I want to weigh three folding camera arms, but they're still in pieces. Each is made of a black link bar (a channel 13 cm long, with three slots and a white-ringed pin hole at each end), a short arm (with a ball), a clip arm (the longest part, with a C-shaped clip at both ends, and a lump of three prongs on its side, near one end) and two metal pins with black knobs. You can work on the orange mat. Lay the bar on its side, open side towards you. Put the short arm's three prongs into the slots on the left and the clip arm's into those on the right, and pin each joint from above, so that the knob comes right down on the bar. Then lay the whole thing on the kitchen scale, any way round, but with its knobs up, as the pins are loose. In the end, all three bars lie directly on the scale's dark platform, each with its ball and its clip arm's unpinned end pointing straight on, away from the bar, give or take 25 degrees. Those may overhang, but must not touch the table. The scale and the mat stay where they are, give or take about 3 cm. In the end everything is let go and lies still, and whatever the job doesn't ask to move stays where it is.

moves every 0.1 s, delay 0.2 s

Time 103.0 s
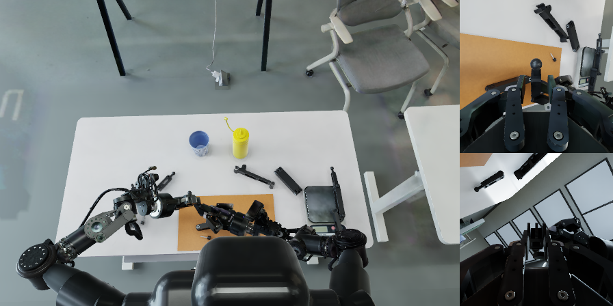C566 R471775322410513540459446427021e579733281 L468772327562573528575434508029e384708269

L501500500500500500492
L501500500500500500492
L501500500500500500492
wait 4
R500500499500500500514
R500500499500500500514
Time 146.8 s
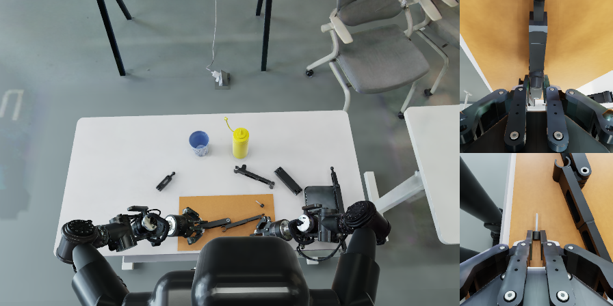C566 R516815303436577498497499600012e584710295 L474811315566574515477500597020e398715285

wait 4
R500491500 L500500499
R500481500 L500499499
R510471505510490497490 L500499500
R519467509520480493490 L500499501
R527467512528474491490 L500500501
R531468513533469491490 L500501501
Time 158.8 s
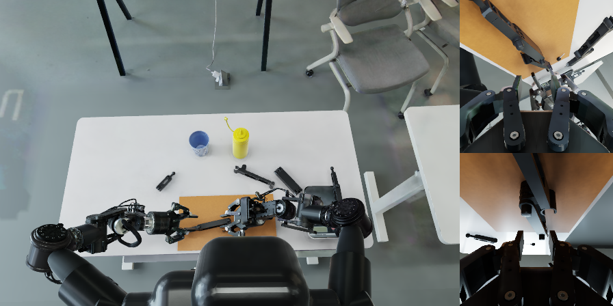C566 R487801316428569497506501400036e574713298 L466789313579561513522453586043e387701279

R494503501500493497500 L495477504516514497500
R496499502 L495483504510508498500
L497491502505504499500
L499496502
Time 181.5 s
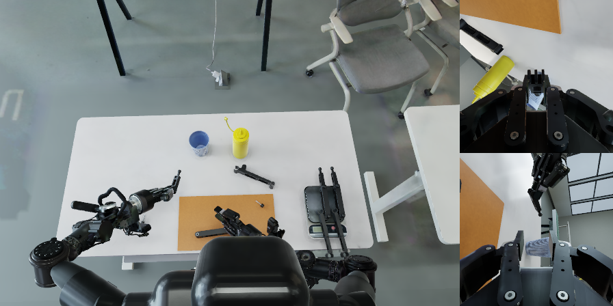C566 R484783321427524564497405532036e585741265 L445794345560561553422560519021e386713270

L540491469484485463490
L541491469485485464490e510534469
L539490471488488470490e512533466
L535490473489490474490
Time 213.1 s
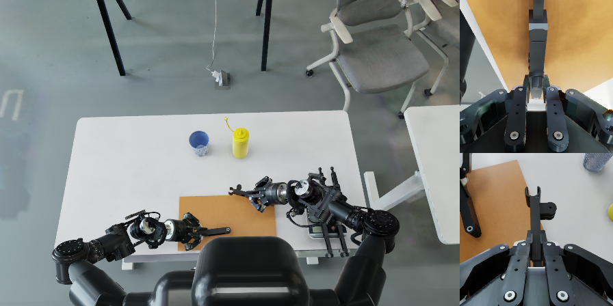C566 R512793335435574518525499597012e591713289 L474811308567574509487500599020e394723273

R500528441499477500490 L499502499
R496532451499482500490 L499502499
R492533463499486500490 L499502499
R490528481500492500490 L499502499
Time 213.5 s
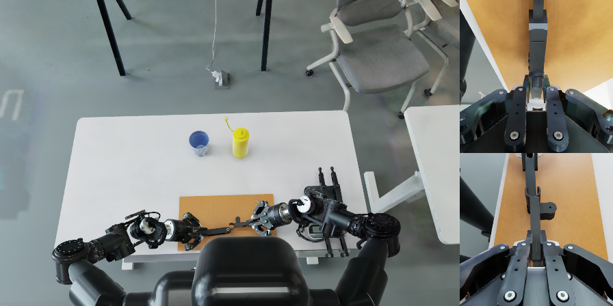C566 R513803311433574494491499600012e592715287 L474811308567574509487500599020e394723273

R489521494500497500490 L499502499
R493511499e487503506 L499502499
R497503498e493498506 L499502499
L499502499
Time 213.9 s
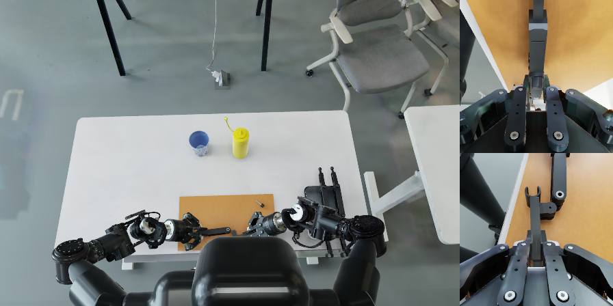C566 R510813304434574488481500598012e587721288 L474811308567574509487500599020e394723273

R498499502 L499502499
L499502499
L499502499
L499502499
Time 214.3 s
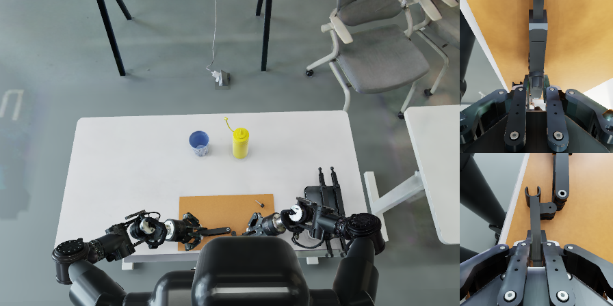C566 R509813304435575487481500598012e586720289 L474811308567574509487500599020e394723273

L499502499
R499499501499502500490 L499502499
R500498501499504500490 L499502499
R498499502 L499502499
R496500501 L499502499
R494501502 L499502499
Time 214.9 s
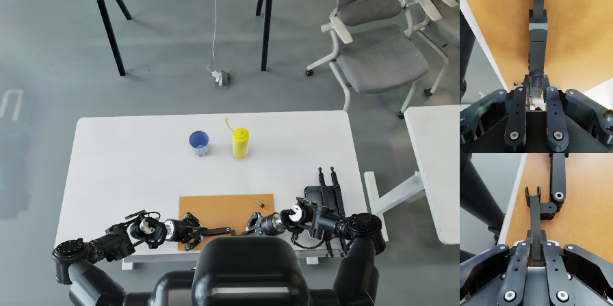C566 R509813305434574489483500599012e586720289 L474811308567574509487500599020e394723273

R494500503e492496507 L499502499
R494500503e491495508 L499502499
R494500504 L499502499
R495499503 L499502499
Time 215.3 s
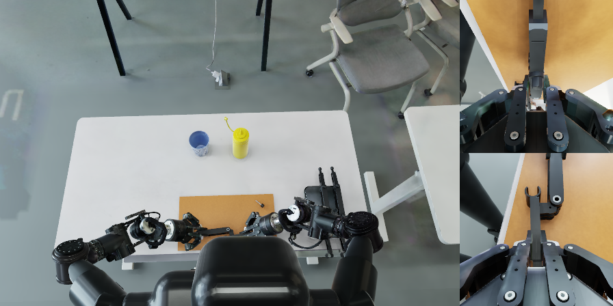C566 R507813305434574489484501599012e584720290 L474811308567574509487500599020e394723273

R496499502 L499502499
R495500502 L499502499
R495499502 L499502499
R497499502e494496505 L499502499
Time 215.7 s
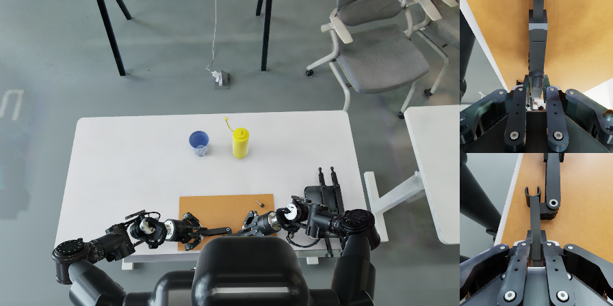C566 R505813306434574489484500599012e582719292 L474811308567574509487500599020e394723273

R499499502e495495505 L499502499
R500500502 L499502499
L499502499
L499502499
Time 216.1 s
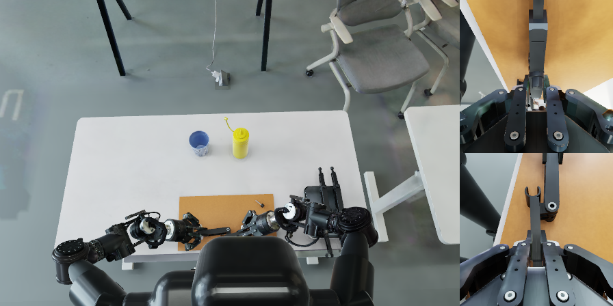C566 R504813306434574489484500599012e580718293 L474811308567574509487500599020e394723273

L499502499
L499502499
L499502499
L499502499
R499500500500500500514 L499502499
R499500500500500500514 L499502499
R500500500500500500511 L499502499
L499502499
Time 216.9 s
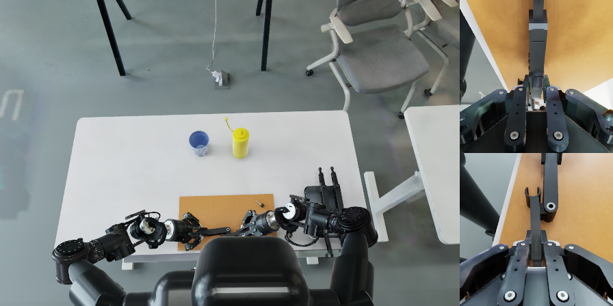C566 R504813307434574489484500599017e580718293 L474811308567574509487500599020e394723273

L499502499
L499502499
L499502499
R507493501 L499502499
R513486502 L499502499
R520479506508491498505 L499502499
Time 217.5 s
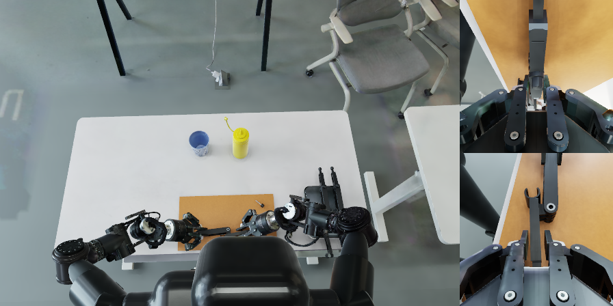C566 R504813307434574489484500599024e581717293 L474811308567574509487500599020e394723273

R524476508516482496505 L499502499
R524478512526472493500 L499502499
R522483513532465492500 L499502499
R519486513534463492500 L499502499
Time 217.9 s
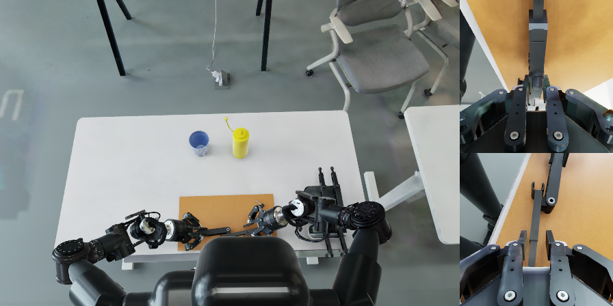C566 R513805309440579490465485593028e586708295 L474811308567574509487500599020e394723273

R519490512534463491500 L499502499
R519493512534463491500 L499502499
R518495512534462491500 L499502499
R518498512533463491500 L499502499
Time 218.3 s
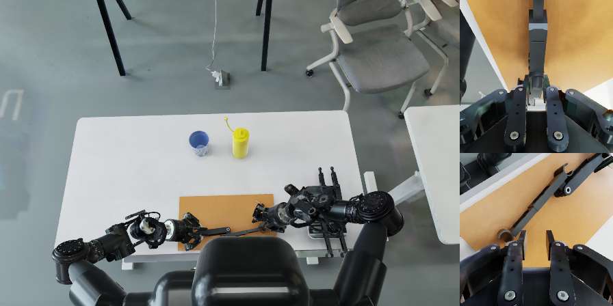C566 R521801315453588504421456544028e587696297 L474811308567574509487500599020e394723273

R517500513533463491500 L499502499
R516505515533463491500 L499502499
R514508515532463491500 L499502499
R511512513528468492500 L499502499
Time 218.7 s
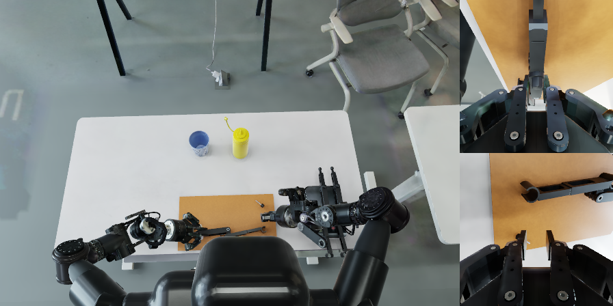C566 R529800322457587525411464472028e586691298 L474811308567574509487500599020e394723273

R509515512523474493500 L499502499
R507514508516482495500 L499502499
R504512505510488497500 L499502499
R502508501505494498500e503510497 L499502499
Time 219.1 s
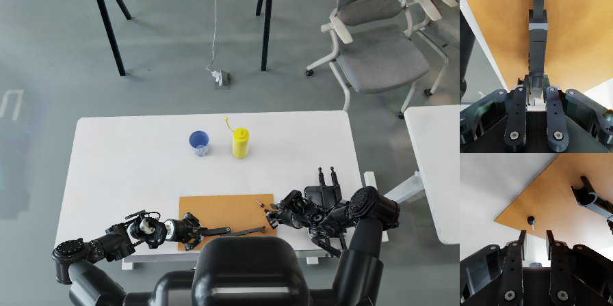C566 R532803329452579538431493428028e582694300 L474811308567574509487500599020e394723273

R501504499e505505497 L499502499
R501501499 L499502499
R501501498 L499502499
R501501498 L499502499
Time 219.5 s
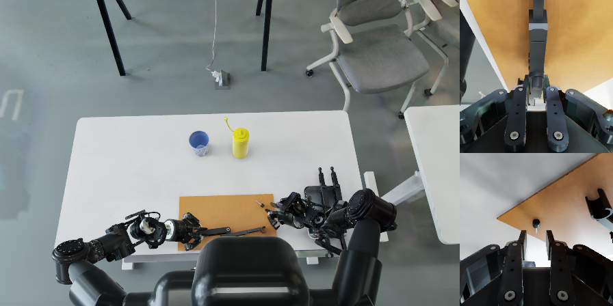C566 R533806330450577540437500422028e582697299 L474811308567574509487500599020e394723273

R501501498 L499502499
R501501498 L499502499
L499502499
L499502499
L499502499
R495509504 L499502499
R490517508 L499502499
R487518509 L499502499
R488517508 L499502499
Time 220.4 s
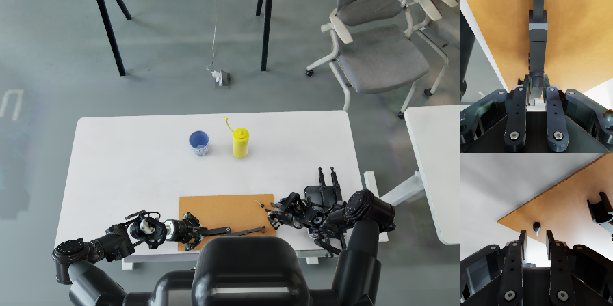C566 R532808331451577540437500422028e581699299 L474811308567574509487500599020e394723273

R490513506 L499502499
R492509504 L499502499
R496505502500500500471e501507497 L499502499
R498502501500500500471e503504498 L499502499
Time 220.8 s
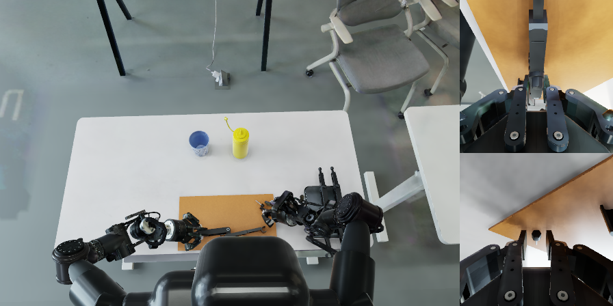C566 R528814334451577540437500422028e578706299 L474811308567574509487500599020e394723273

R500500501500500501484 L499502499
R501500501500500500488 L499502499
R501500501500500500488 L499502499
R500500501500500500488 L499502499
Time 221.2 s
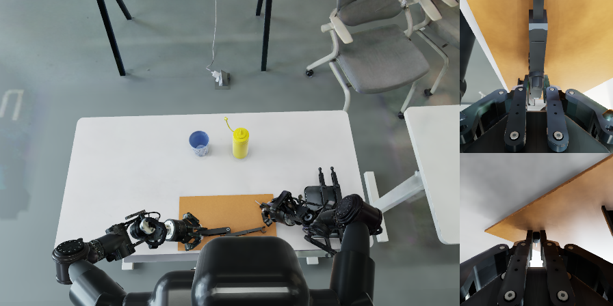C566 R527815334450577539437499422012e578707299 L474811308567574509487500599020e394723273

L499502499
L499502499
L499502499
L499502499
L499502499
L499502499
L499502499
L499502499
R500490500 L499500499
R500480500 L499499499
R495471498490512507490 L499499498
R489468494481524514490 L498499499
R483468492475531519490 L499501499
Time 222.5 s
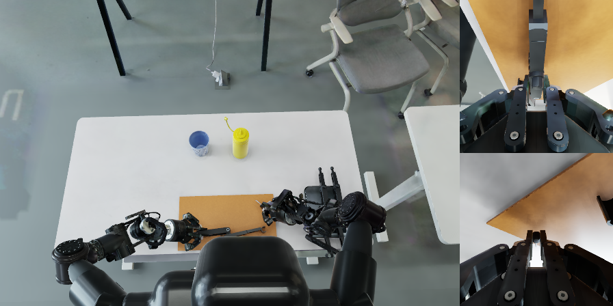C566 R527810333451578538434495425012e580703299 L474811308566574509487500599020e394722273

R481472489471535521490 L500503500
R480476488470536522490 L500502500
R480480486469536522490
R481484486469537522490 L499502499
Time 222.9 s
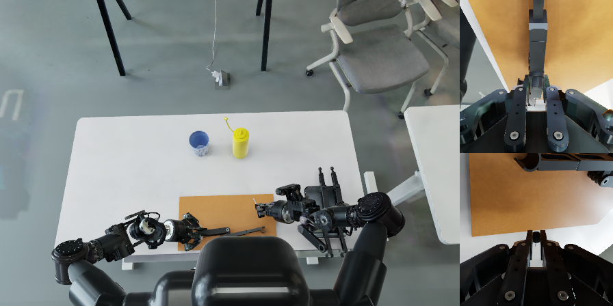C566 R521799329446578532416453472012e588698296 L474811308567574509487500599020e393722273

R480486485468538522490 L499502499
R480489483468537522490 L499502499
R480490484469537521490 L499502499
R479493483468537521490 L499502499e500497504
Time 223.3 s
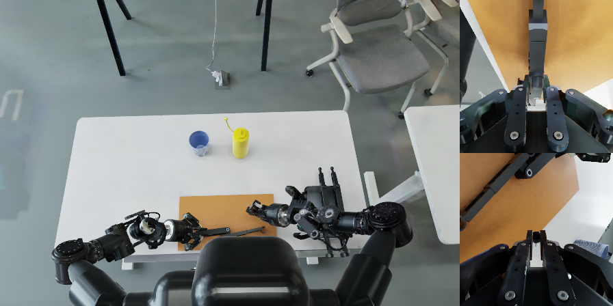C566 R512792323438573528441432544012e594703291 L474811308567574509487500599020e394722273

R477495482468536522490 L499502499e500496505
R476500481469536522490e502541473 L499502499
R475505478469536521490e497546469 L499502499
R478513479472531518490 L498502499
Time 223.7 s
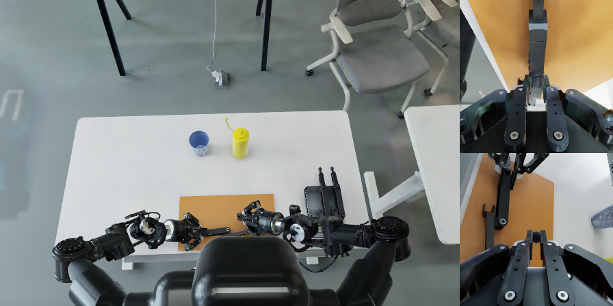C566 R503789317432566532499455589012e597714283 L474811308567574509487500599020e394722274

R481518482476526516490 L498502499
R489520490486516509490 L499502499
R495519494493507504490 L499502499
R499510499498502501490 L498502499
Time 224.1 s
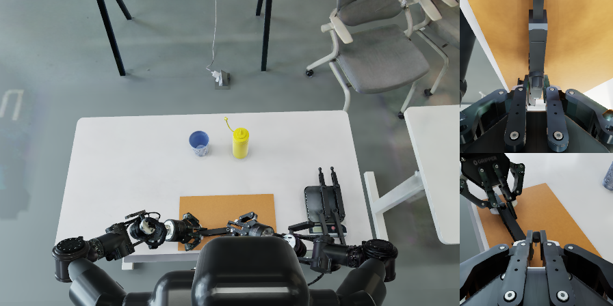C566 R495794311431561538544494589012e595729273 L474811308567574509487500599020e394721274

R500504499 L498502499
L499502499
L499502499
L498502499
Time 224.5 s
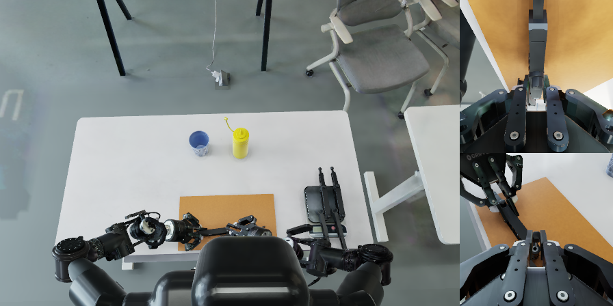C566 R494798310431561539548498588012e593732271 L474811308567574509487500599020e394721274

L498502499
L499502499
L499502499
R500501498 L498502499
R500502497 L498502499
R500502498 L499502499
R500502500 L499502499
R500503500 L498502499
R500503500 L498502499
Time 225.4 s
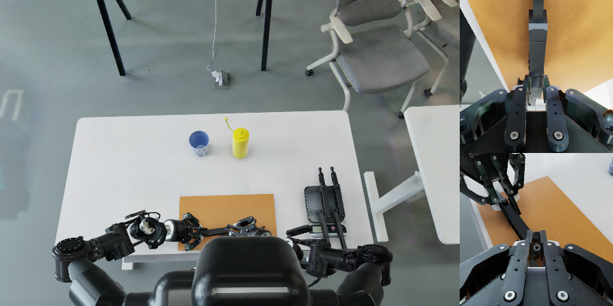C566 R494798309431561539547498588012e593732271 L474811308567574509487500599020e394721274

L499502499
L499502499
L498502499
L498502499
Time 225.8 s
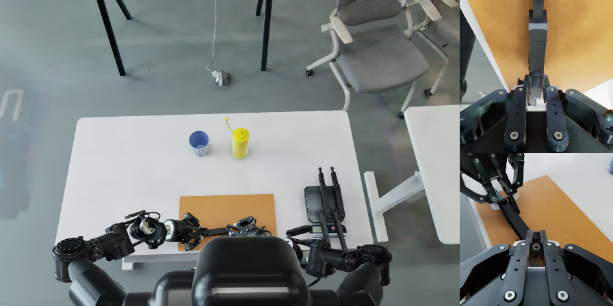C566 R494799309431562539548498588012e592733271 L474811308567574509487500599020e394721274

L499502499
L499502499
L498502499
L498502499
R500502499 L499502499
R501503499 L499502499
R501503499 L498502499
R500503500 L498502499
R499503499 L499502499
R499503498 L499502499
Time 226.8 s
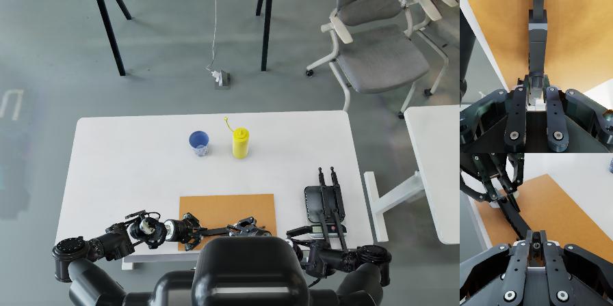C566 R494800309431561539548498588012e592733270 L474811308567574509487500599020e394721274

R500503498 L498502499
R500504499 L498502499
R500504499 L499502499
R500503498 L499502499
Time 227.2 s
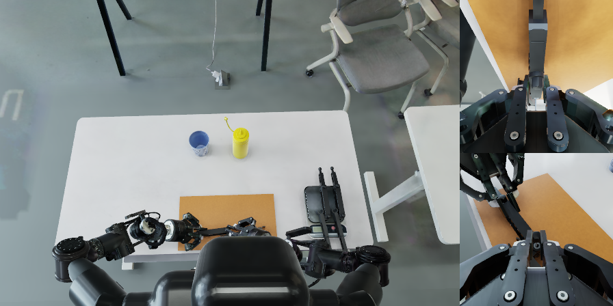C566 R494801309431561539548498588012e592734270 L474811308567574509487500599020e394721274

R500504499 L498502499
R500505499 L498502499
R500505499 L499502499
R500505498 L499502499
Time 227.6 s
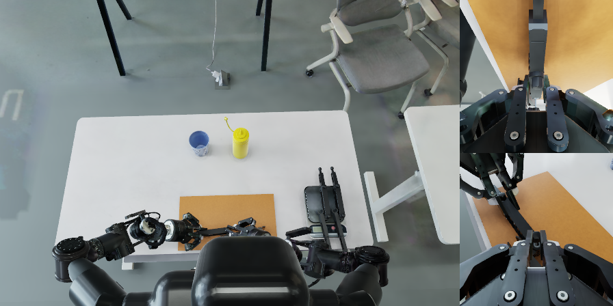C566 R494802309431561539548498588012e591734270 L474811308567574509487500599020e394721274

R500505498 L498502499
R500506499 L498502499
R500506499 L499502499
R500506498 L499502499
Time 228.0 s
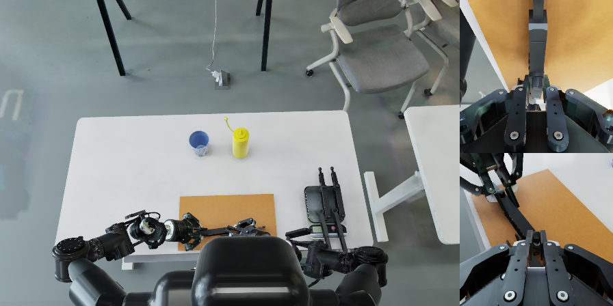C566 R494804309431561539548498588012e591735270 L474811308567574509487500599020e394721274

R500506498 L498502499
R500506499 L498502499
R500504499 L499502499
R500502498 L499502499
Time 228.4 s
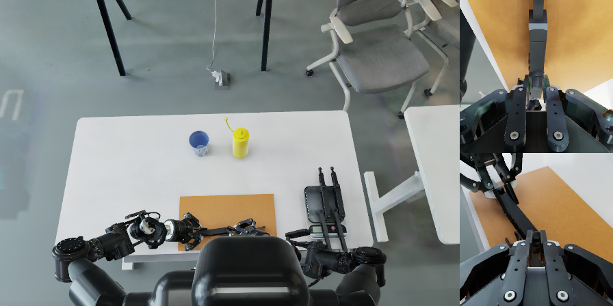C566 R494806309431561539548498588012e590735270 L474811308567574509487500599020e394721274

L498502499
L498502499
L499502499
L499502499
L498502499
R500500500 L498502499
L499502499
L499502499
L498502499
R500500500500500500514 L498502499500500500514
R500500500500500500510 L499502499500500500514
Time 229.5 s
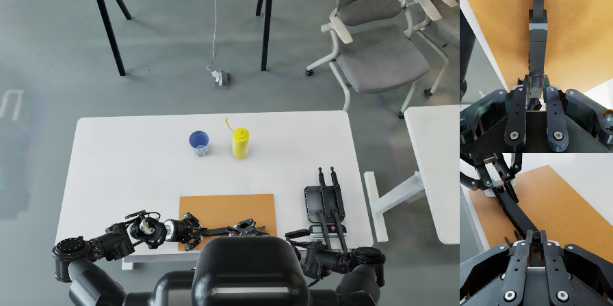C566 R494807309431561539548498588012e589736270 L474811308567574509487500599020e394722274

R500500501500500500507 L499501499500500500510
hold
R501499502
hold
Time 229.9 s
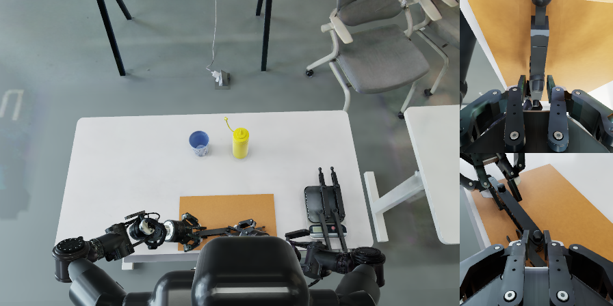C566 R494807308431562538547498588021e590735270 L473811308566574509487500599032e393721274

hold
R503490499 L494493499
R507480497 L488486499
R494480499499484495516 L482471499500500500527
R481484501498468491516 L480459500500500500527
R476491509500465491510 L483456502501499501518
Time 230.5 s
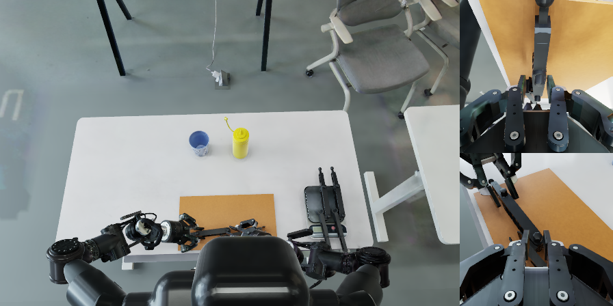C566 R494803307430563534543499590024e591733272 L471807306567574508488500599037e391718273

R477502508499467491500 L488457502
R481506506500476493500 L493466502
R485505506501484496500 L494476502
R492504501500492498500 L497488501
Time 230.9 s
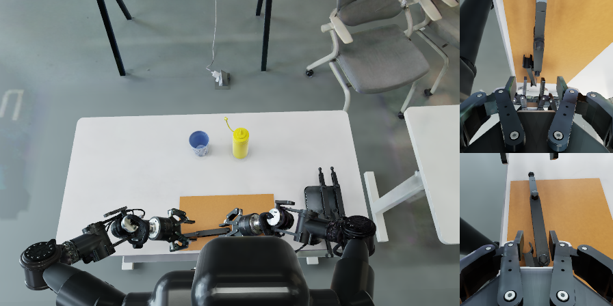C566 R486802308431572499498500600036e581724289 L465790306567574509487500599059e383707269

R497501502 L499496501e500494503
Le501496504
L500499502
L500499502
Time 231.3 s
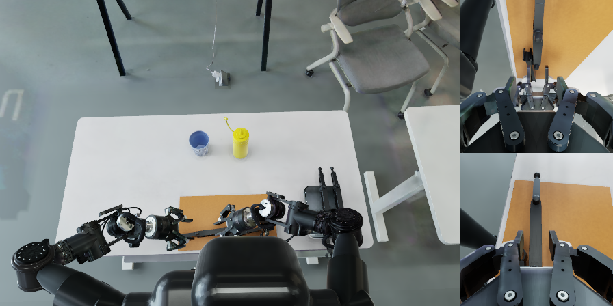C566 R483803309433574492488500599036e574722293 L464786306566574509487500599059e382702269

hold
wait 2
R493507499
R486515498
R484517496
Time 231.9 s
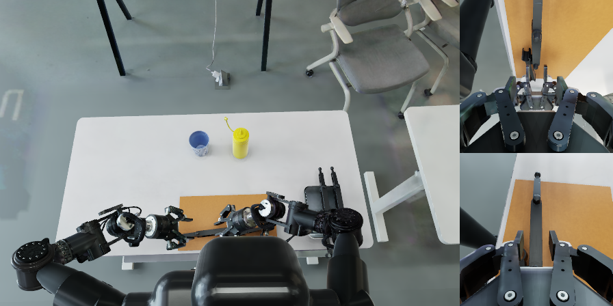C566 R483803309433574492488499599036e573723293 L464786306566574509487499599059e382702269

R485517496500501500500
R489513497
R492509496
R496504498499500500472
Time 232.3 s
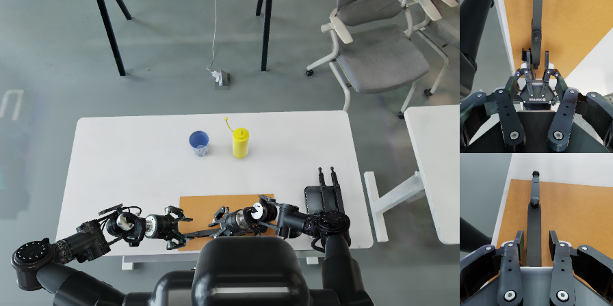C566 R478809308433574493488499599036e567726292 L464786306566574509487499599059e382702269

R499502498499500500472
R500501499500500500482
R500500500500501500489
R500501500500501500489
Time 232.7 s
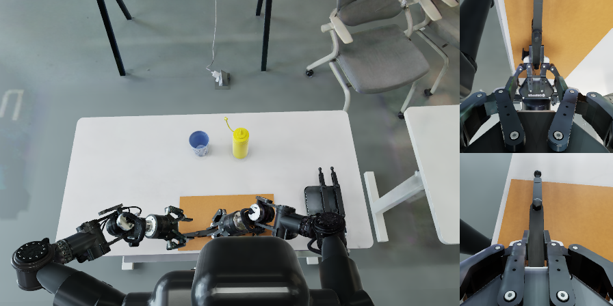C566 R476811308433574493488499599020e564728292 L464786306566574509487499599059e382702269

R500501499499500500489
hold
R501501499
R501501499
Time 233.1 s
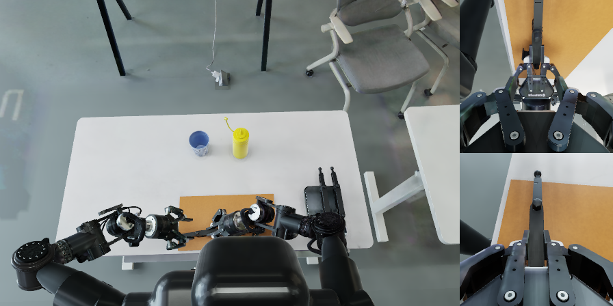C566 R476811308433574493488499599020e564728292 L464786306566574509487499599059e382702269

R500501500e499497503
R501501500e499497503
R501501500
hold
hold
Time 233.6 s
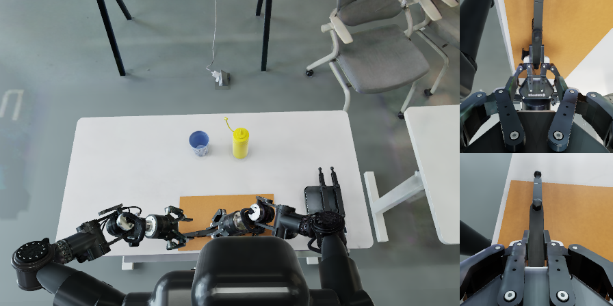C566 R476811308433574492489500599020e564727292 L464786306566574509487499599059e382702269

R501492500
R501483500
R511471505
R522463510
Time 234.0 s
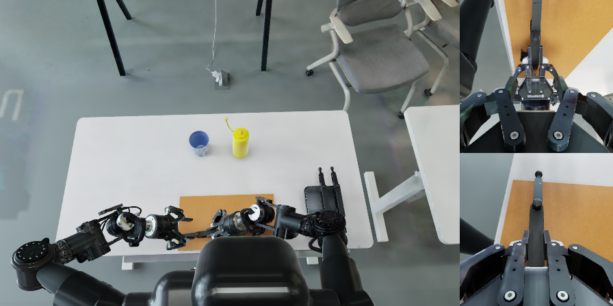C566 R476809307434574492488501599020e566726293 L464786306566574509487499599059e382702269

R535467515
R541472517
R546478517
R546480518
